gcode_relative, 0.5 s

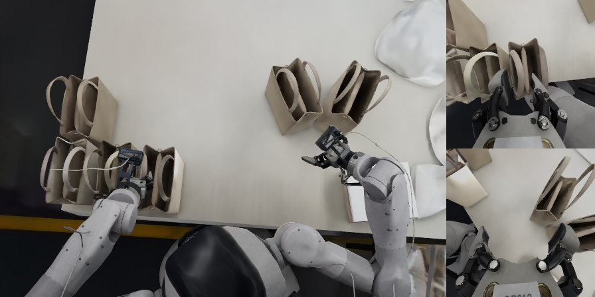R 252 -438 365, 76 33 -56, 40 -92 -1, 126. L 385 98 359, 50 -33 -80, -56 -83 -1, 41. Camera 114 -61 1510, 20 -9 -97, -41 -91 0

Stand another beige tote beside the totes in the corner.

T2 G91 G1 X0.0 Y0.5 Z35.1 A0.0 B0.0 C0.0 S40.7
